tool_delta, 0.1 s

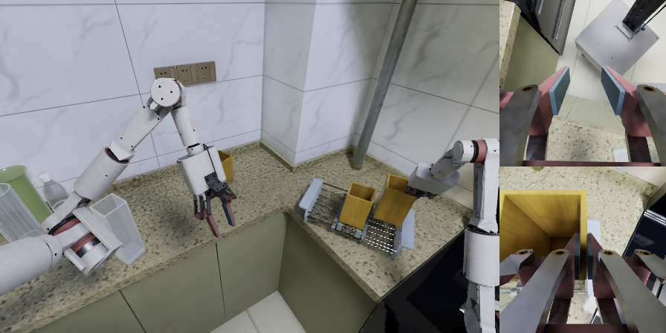R 523 514 564, 29 82 49, 86 0 -51, 6. L -62 446 379, 28 92 -28, -71 0 -70, 39. Base. Head 0 36. Camera 730, 0 58 81, 100 0 0

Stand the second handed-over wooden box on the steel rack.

R493500510500500500494 L500500500500500500502 B500500500
